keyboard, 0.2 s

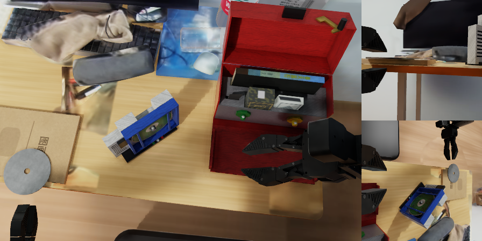R 135 602 128, -66 74 8, 12 0 99, 32. L -384 822 52, -4 2 100, 1 100 -2, 29. Camera 835, 0 94 33, 100 0 0

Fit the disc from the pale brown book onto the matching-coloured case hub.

R> x1 L> a1 r1 w1
